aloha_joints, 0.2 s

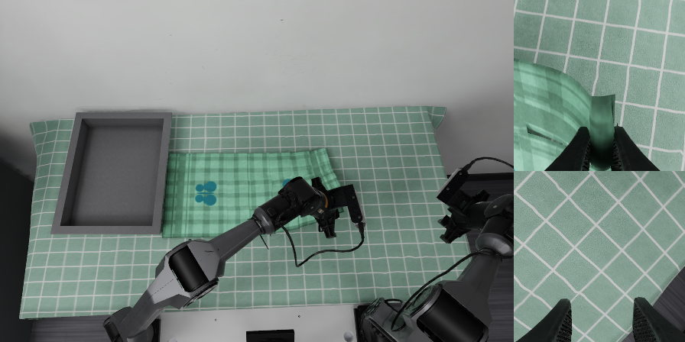R joints -45 83 -62 11 63 -95, 229 -475 170, 25 -2 -97, 68 -70 19, 35. L joints -58 128 -120 -12 60 28, 261 -198 150, 10 -45 -89, -99 -14 -4, 11. Camera 13 3 1046, 38 -2 -93, -5 -100 0
[-1.015, 2.231, -2.101, -0.211, 1.048, 0.496, 0.11, -0.786, 1.443, -1.078, 0.199, 1.107, -1.666, 0.36]

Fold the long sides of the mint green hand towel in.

[-1.072, 2.380, -2.300, -0.200, 1.121, 0.426, 0.00, -0.786, 1.443, -1.078, 0.199, 1.107, -1.666, 0.35]
